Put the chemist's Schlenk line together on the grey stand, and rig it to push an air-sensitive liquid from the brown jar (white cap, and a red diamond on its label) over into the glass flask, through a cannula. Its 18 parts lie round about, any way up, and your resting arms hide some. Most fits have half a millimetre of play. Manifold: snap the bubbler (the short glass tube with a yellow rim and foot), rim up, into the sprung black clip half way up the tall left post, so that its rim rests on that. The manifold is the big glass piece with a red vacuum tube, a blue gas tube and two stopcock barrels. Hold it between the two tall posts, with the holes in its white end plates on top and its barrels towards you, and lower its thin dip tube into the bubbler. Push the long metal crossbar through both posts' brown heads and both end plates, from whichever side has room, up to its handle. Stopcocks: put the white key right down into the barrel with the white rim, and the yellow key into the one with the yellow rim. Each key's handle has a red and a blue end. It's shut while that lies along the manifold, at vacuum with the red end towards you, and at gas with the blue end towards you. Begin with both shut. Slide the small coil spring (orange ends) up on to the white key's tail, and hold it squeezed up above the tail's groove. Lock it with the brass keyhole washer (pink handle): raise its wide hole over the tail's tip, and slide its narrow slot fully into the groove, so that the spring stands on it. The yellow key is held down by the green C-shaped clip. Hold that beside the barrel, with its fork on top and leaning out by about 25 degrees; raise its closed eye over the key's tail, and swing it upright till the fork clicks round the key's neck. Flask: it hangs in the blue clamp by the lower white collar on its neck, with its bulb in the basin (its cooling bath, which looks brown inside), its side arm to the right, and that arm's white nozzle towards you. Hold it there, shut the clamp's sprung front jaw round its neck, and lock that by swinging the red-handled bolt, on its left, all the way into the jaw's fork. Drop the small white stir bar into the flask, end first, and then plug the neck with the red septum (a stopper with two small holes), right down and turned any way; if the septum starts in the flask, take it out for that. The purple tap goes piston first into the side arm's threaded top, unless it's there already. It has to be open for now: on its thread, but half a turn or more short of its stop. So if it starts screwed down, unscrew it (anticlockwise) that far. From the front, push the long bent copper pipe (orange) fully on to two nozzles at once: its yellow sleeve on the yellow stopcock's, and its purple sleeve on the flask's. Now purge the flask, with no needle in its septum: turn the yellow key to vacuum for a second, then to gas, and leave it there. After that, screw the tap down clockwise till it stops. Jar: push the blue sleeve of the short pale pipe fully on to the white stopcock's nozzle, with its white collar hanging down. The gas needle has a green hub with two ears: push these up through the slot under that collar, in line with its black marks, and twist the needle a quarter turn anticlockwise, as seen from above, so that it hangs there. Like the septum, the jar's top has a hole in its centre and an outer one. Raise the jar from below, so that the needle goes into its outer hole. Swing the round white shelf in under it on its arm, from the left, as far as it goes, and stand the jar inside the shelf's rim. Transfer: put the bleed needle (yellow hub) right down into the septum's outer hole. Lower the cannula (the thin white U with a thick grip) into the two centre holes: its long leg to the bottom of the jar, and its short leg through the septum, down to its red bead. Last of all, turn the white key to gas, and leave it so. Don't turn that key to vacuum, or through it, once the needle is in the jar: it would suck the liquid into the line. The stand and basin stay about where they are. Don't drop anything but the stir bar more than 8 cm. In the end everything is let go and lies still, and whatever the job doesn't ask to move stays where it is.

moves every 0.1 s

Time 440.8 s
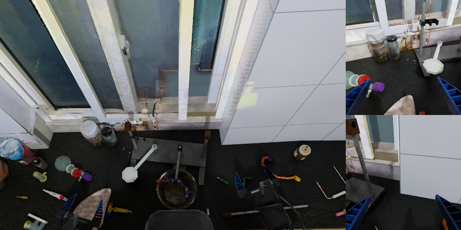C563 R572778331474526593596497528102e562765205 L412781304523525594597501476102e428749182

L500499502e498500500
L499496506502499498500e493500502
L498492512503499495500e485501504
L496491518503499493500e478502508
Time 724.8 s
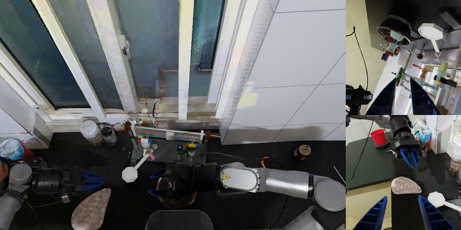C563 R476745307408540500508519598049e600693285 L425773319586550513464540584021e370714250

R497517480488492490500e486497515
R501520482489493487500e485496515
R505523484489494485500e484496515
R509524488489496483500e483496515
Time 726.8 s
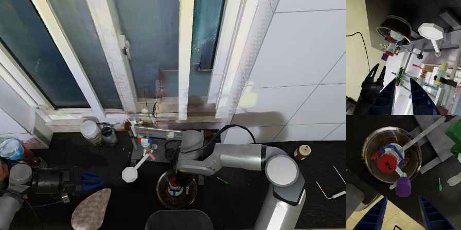C563 R511774319500600500568500574049e568682302 L425773319586550513464540584021e370714250

Re498499500
hold
hold
R499500498
R499500498
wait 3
R500512500500501500500e498505503
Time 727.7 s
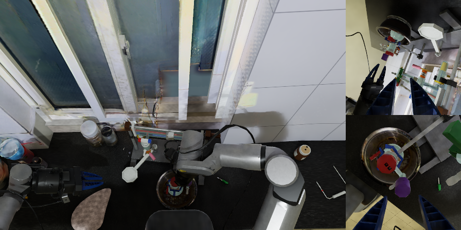C563 R510775320500600501568500573049e568683303 L425773319586550513464540584021e370714250

R500535498500504499500e494514507
R502541495499504499500e493517509
R502524494e497510505
R501506498
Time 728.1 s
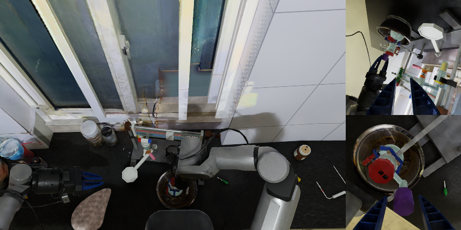C563 R511786319500600500570500571049e566687305 L425773319586550513464540584021e370714250

hold
hold
hold
R500501500500501500460
R500500500500501500460
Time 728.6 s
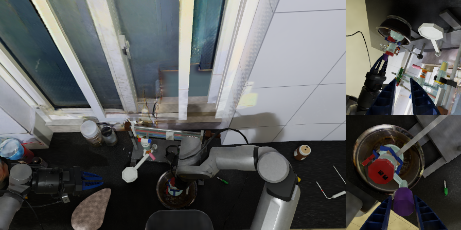C563 R511786319500600500571500570032e566687305 L425773319586550513464540584021e370714250

R500500499500500500466
R500500499500500500473
R500500500500500500473
R500500500500500500473
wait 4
R500500501500480500490
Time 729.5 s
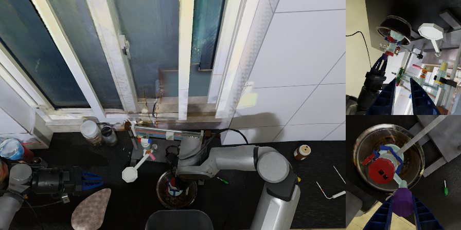C563 R511786319500600500566500575028e566687305 L425773319586550513464540584021e370714250

R500499501500459500490
R500499500500454500490
R500499499500454500490
R500499500499454500490
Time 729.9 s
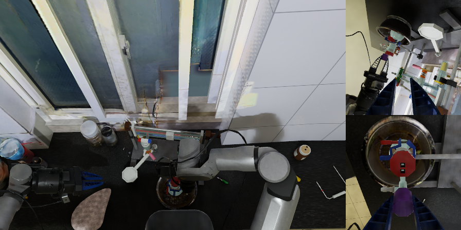C563 R511786319500600500503500600028e567688305 L425773319586550513464540584021e370714250

R500499500499455500490
R500499501500455500490
R500499500500455500490
R499499500500455500490e501496498
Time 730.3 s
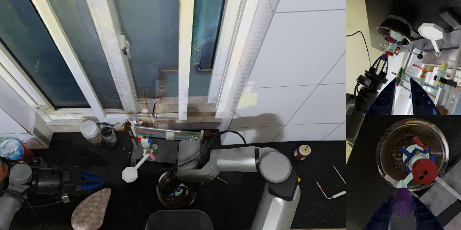C563 R511785319501600500437500578028e568689305 L425773319586550513464540584021e370714250

R499499500500454500490e502496498
R500499500500454500490
R499499500500455501490
R499499500499455501490
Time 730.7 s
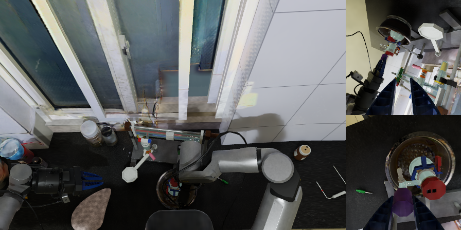C563 R511785319501600500402501518028e569689305 L425773319586550513464540584021e370714250

R499499500499454500490
R499499500500455500490
R499499501500455501490
R499499500500455501490e503497498
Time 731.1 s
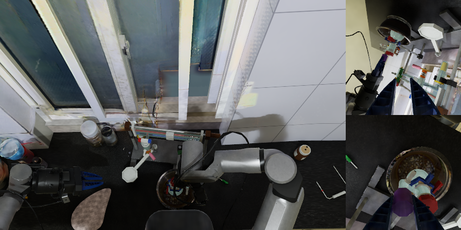C563 R510785319501600500410501457028e571690304 L425773319586550513464540584021e370714250

R499499500500455500490e502497498
R499499500500454500490
R499499500500454500490
R500499500499455501490
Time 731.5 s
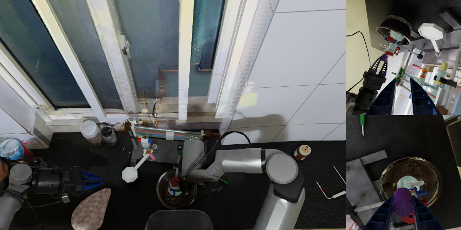C563 R510784319501600500468501405028e572690304 L425773319586550513464540584021e370714250

R500499500499455501490
R500499500500476500490
R499500500500496500490e498496500
hold
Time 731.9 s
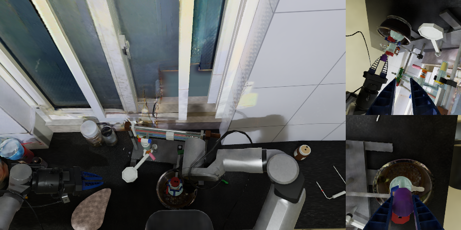C563 R510784319500600500498500400028e572691304 L425773319586550513464540584021e370714250

hold
R500499500500500500514
R500499500500500500513
R500499501500500500510
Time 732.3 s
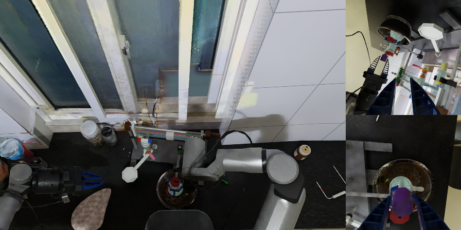C563 R510784319500600500498500400039e572690304 L425773319586550513464540584021e370714250

R500500501
hold
hold
R500488501e501494498
R500467501e503483494
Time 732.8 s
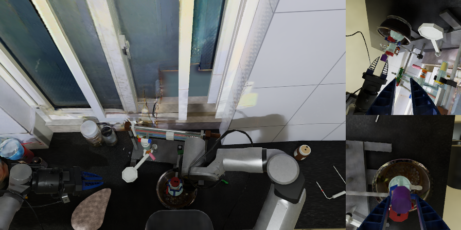C563 R510781318501600499498499400040e572689304 L425773319586550513464540584021e370714250

R500461502e504481492
R499478504e503489495
R500494502
hold
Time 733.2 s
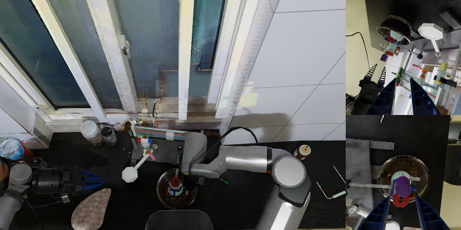C563 R510773319500600500498500400040e573685302 L425773319586550513464540584021e370714250

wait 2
R501500499498504502500e506503499
R501499497491516508500e518511495
R502496497484531516500e533521489
R506491504479542521500e545526480
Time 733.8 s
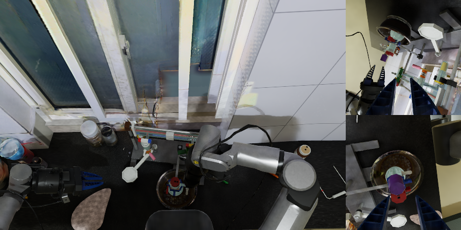C563 R510772317488599488476486404040e580689300 L425773319586550513464540584021e370714250

R514486512476548522500e548527473
R524483521477550521500e545524467
R531483526480546518500e540518464
R532486525485536514500e529511469
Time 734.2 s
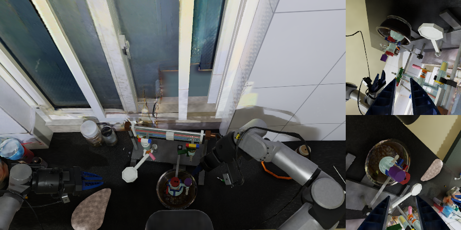C563 R518764325445581480432442454040e599698288 L425773319586550513464540584021e370714250

R523491517492522508500e517505480
R511497507497509503500e507502491
R502500501
hold
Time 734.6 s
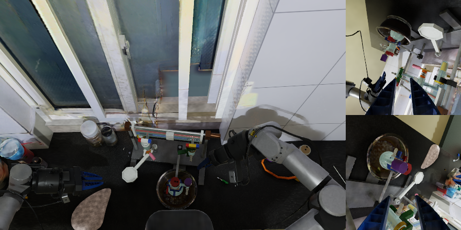C563 R522762328438577484430437467040e602699283 L425773319586550513464540584021e370714250

hold
hold
R500500500499502501500e501501499
R497501500495505504500e502504499
R495503499490509507500e502509498
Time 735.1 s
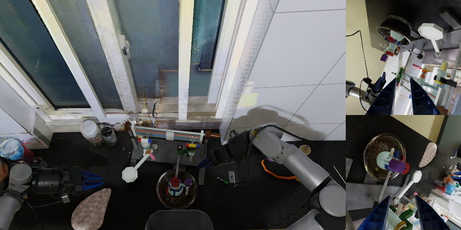C563 R522762328436575483431434470040e603700283 L425773319586550513464540584021e370714250

R494506500486514511500e504515496
R494507503483518514500e506519494
R497509507480522516500e506522492
R502510513477526517500e507524489
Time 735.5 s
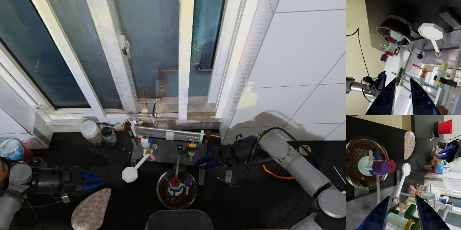C563 R519764331417554487445417511040e606708280 L425773319586550513464540584021e370714250

R511514518474529518500e507526486
R520519524473532519500e507527483
R532526527472535519500e508527479
R545533528471537518500e508525476
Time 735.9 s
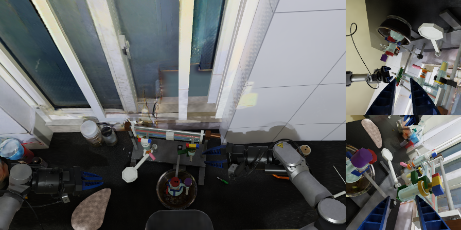C563 R528770342405529515486423562040e609718273 L425773319586550513464540584021e370714250

R558542525471539516500e507523473
R569550520472540515500e507522470
R579556510473539514500e505520469
R585559499474538513500e504516469
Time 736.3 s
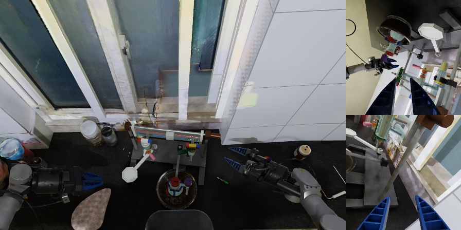C563 R557789352421524556542456579040e612726261 L425773319586550513464540584021e370714250

R587559488476537511500e503513470
R585557478479534508500e502510471
R579552470482530507500e501507473
R570544467484527506500e501505476
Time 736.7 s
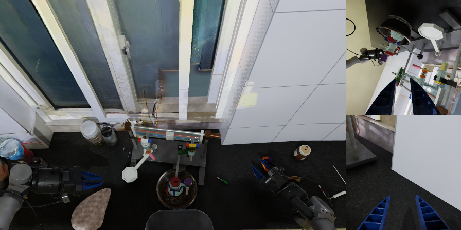C563 R588808346447535577577481561040e613730251 L425773319586550513464540584021e370714250

R557536468487522504500e501503480
R541525474491516503500e500502485
R524515483495509502500e500501491
R509506493498504501500e500500496
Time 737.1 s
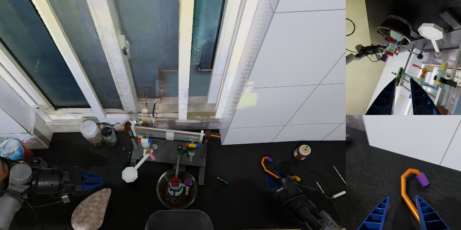C563 R607819337465544582590492543040e613731245 L425773319586550513464540584021e370714250

R502502498
hold
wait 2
R496506510e497509506
R488516530501500500500e489524520
